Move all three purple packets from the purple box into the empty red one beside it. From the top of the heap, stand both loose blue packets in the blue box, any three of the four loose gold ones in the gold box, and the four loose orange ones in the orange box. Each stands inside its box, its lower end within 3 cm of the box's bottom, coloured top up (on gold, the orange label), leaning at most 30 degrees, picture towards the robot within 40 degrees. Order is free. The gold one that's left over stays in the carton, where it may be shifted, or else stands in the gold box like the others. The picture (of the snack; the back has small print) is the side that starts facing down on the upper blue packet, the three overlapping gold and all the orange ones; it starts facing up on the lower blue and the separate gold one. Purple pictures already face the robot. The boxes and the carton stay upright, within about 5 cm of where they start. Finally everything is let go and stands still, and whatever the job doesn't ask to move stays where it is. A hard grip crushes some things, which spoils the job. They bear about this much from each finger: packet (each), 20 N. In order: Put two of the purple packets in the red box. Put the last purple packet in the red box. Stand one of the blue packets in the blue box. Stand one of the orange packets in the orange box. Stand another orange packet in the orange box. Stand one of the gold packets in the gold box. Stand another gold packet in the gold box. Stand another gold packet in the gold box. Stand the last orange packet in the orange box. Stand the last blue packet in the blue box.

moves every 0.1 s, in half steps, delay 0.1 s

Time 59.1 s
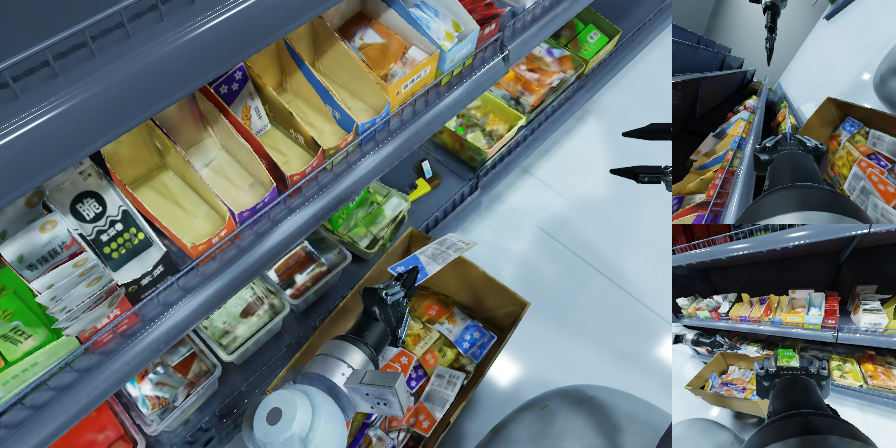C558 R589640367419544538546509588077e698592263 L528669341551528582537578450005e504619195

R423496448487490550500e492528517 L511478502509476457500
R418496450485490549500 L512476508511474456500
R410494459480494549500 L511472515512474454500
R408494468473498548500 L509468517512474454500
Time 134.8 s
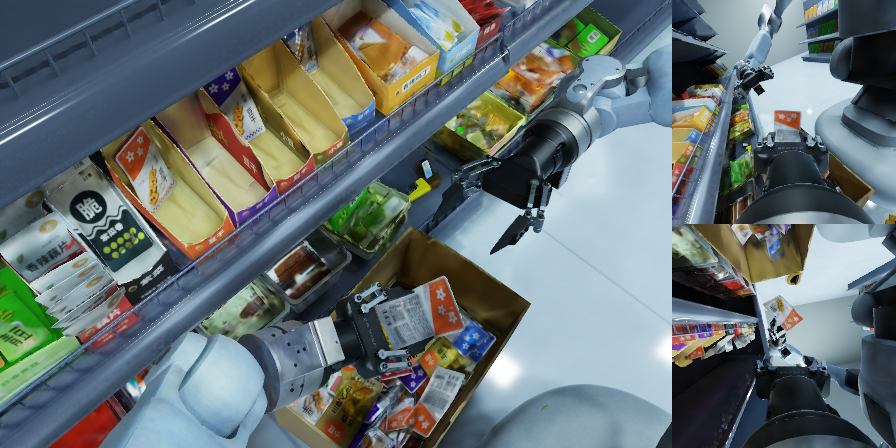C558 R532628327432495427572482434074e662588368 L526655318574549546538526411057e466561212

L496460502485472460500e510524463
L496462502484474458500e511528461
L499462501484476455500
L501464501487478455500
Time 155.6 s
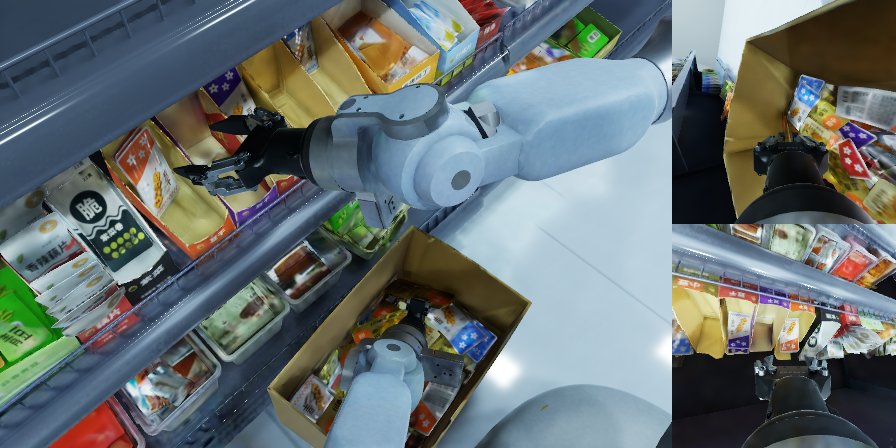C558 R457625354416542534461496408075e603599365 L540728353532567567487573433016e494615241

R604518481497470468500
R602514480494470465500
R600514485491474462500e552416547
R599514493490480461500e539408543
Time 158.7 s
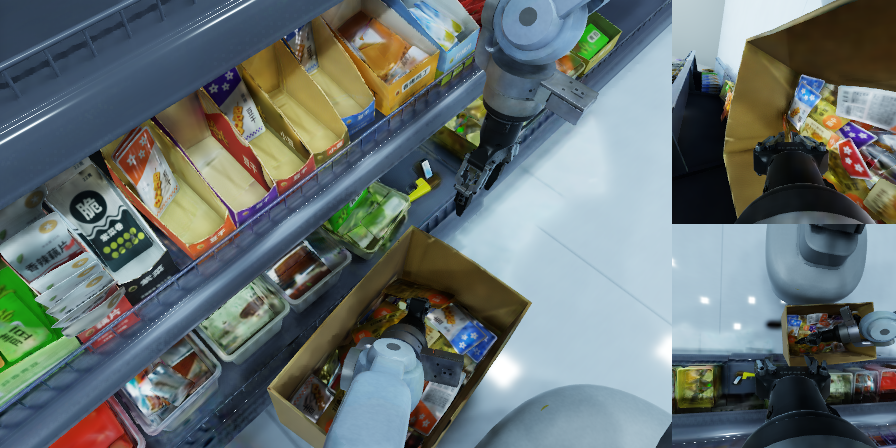C558 R551670367494599488432487428075e612525378 L540727353532568567487573433015e493614241

L495464490
L492468485
L483474474497504497500
L474480466497508494500
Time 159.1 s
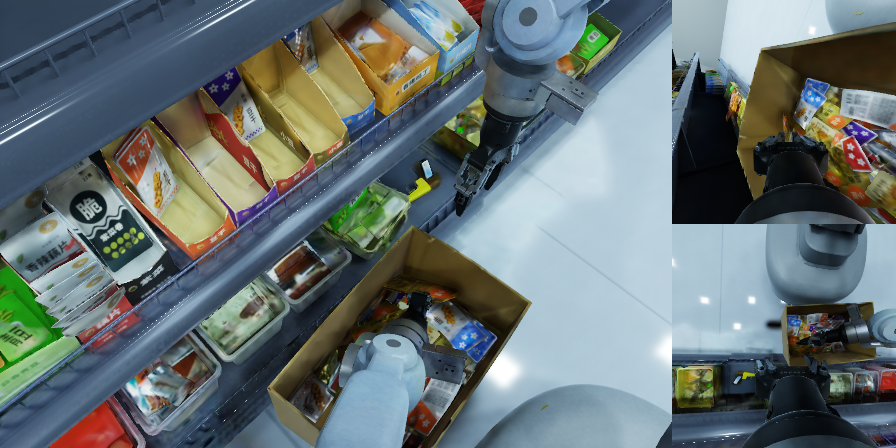C558 R551670367494599488432487428075e612525378 L540720353533566567487573433015e489611238

L460490458494512492500
L460498458492512490500
L463506469496508496500
L469510472496508496500
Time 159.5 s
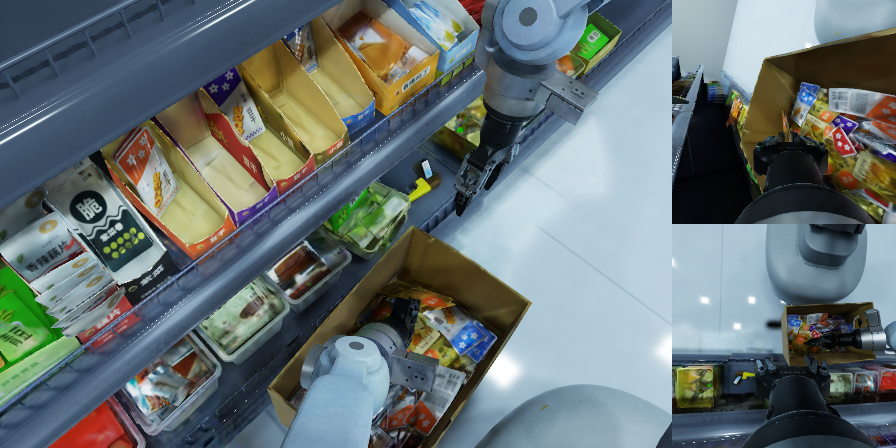C558 R551670367494599488432487428075e612525378 L535716347542566562486573433015e484606235

L470512470496508496500
L465510473494506497500e497498486
L472510474494504497500e498500487
L476510481
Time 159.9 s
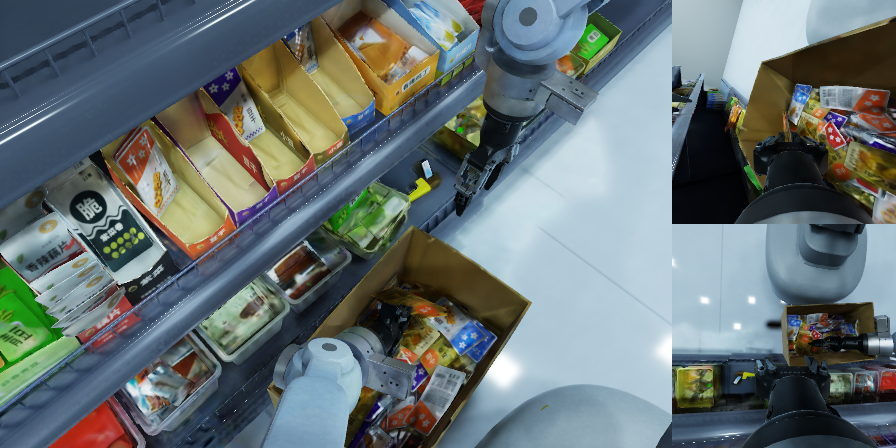C558 R551670367494599488432487428075e612525378 L531716344549565558485572432015e483605234

L481518483497500500500
L484522485
L484526485
L484526488
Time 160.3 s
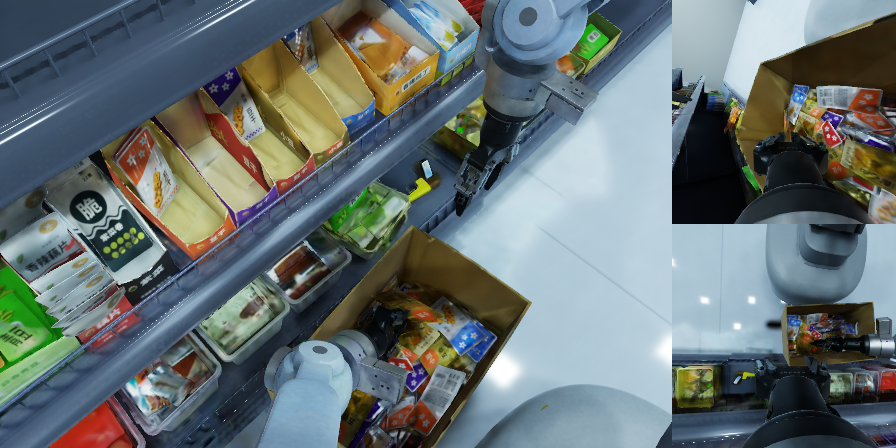C558 R551670367494599488432487428075e612525378 L530717342551564558485572432015e483605234

L484524488
L483520490
L484516488
L484514488
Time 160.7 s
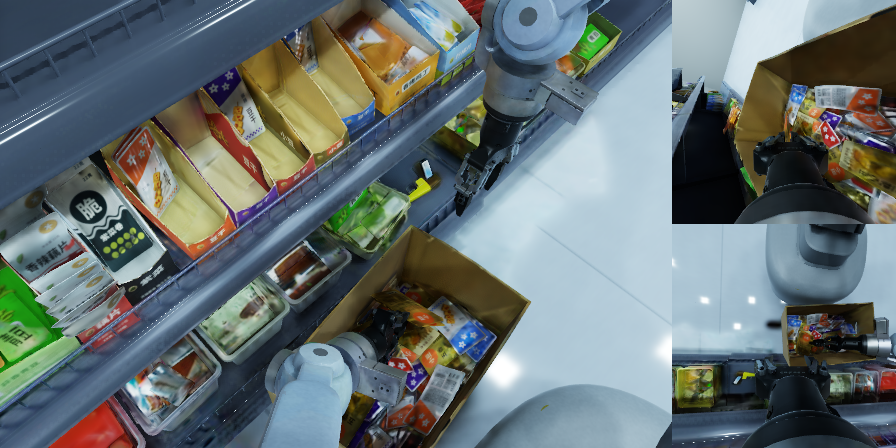C558 R551670367494599488432487428075e612525378 L531718342551564557485572432015e484606235

L484514488
L484514488
L483514490
L483514490
L483514490
L485514489
L484518488
L484522488
L487520491
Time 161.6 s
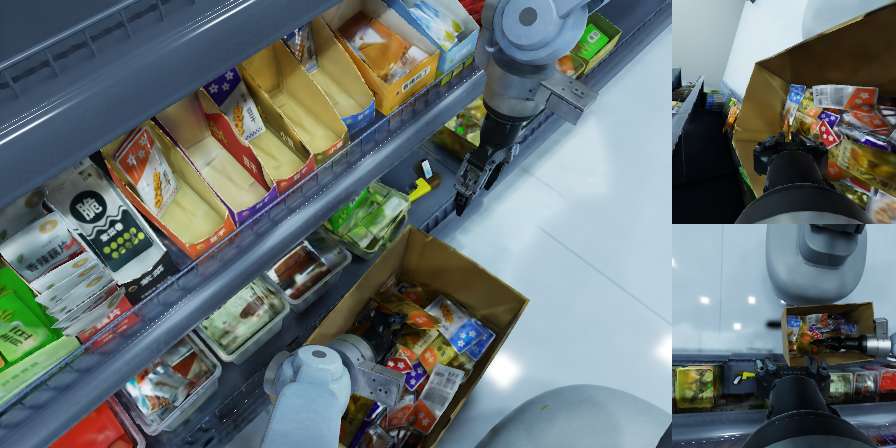C558 R551670367494599488432487428075e612525378 L529719342550565558485572432015e484606235

L500500500500500500500
L500500500
hold
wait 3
L500504497500500500522
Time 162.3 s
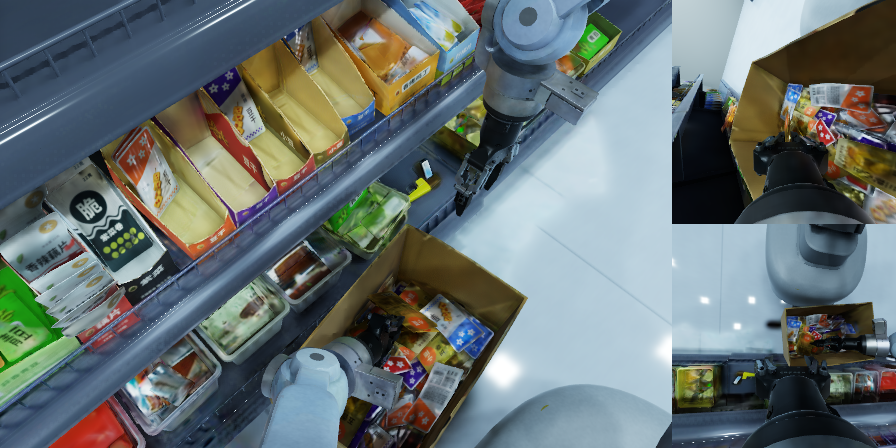C558 R551670367494599488432487428075e612525378 L529721341550565558485572432015e485607235

L498508493500500500522
L501508493500500500517
L508508491499500499505
L509510490
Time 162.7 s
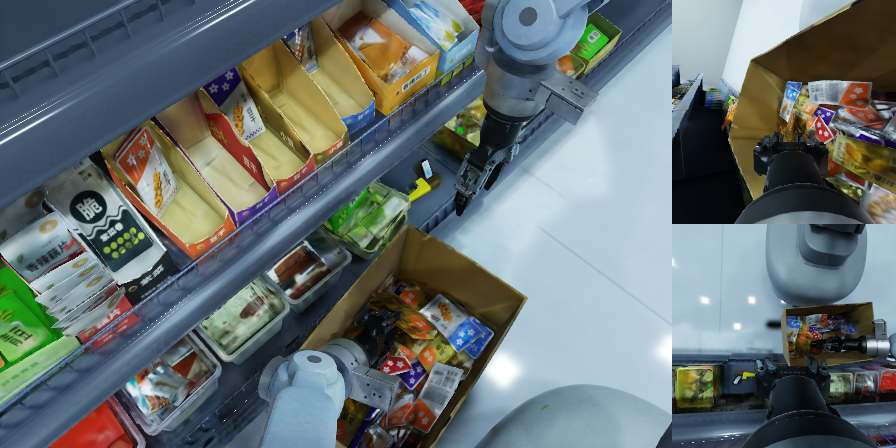C558 R551670367494599488432487428075e612525378 L527721341549565558485572432035e485607235

L508512488
L508512488
L509512487
L511512488
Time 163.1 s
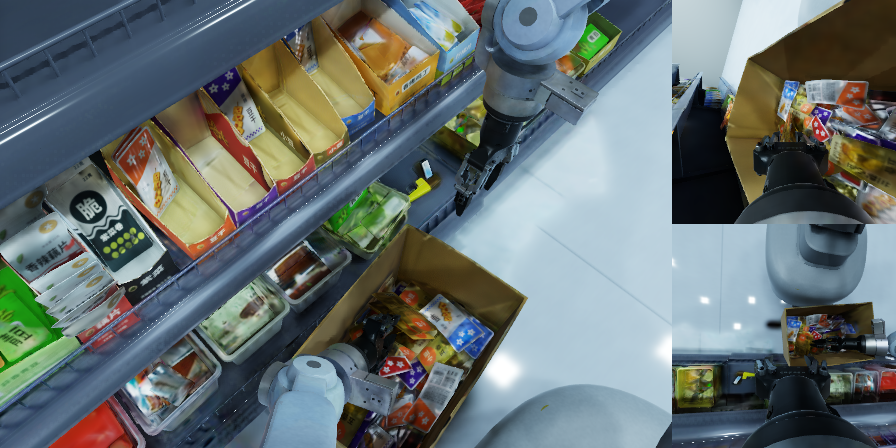C558 R551670367494599488432487428075e612525378 L526723340548565559486572432036e485607235

L511506491
L511500494
L513498495
L513500495
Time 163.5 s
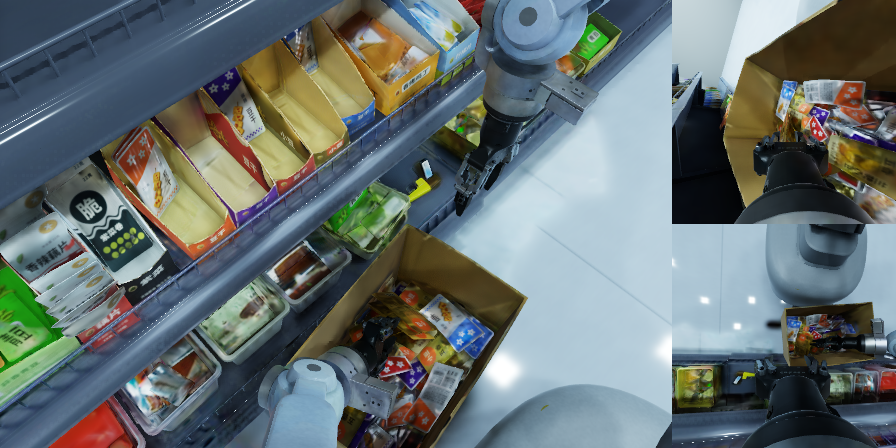C558 R551670367494599488432487428075e612525378 L526724340548565558486572432036e486608235

L510500495
L508500494
L508502494
L507502495
L506500497
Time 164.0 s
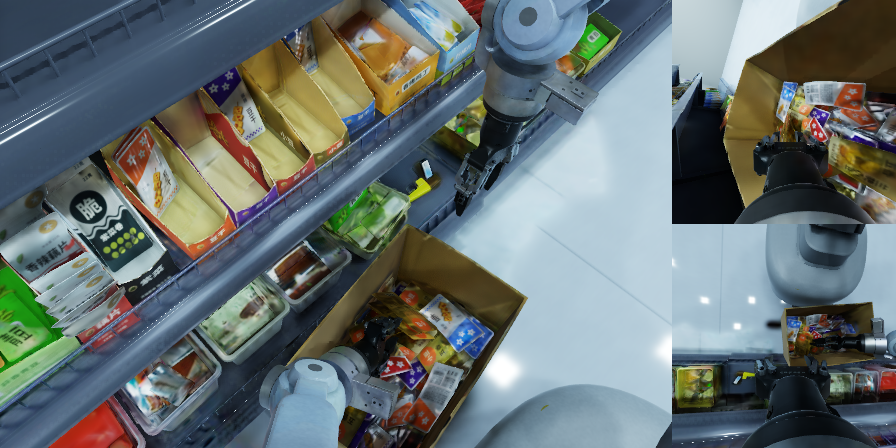C558 R551670367494599488432487428075e612525378 L527724339549565558486572432036e486608235

L504500498
hold
hold
hold
R487534485500500500494 L494498492500500500540
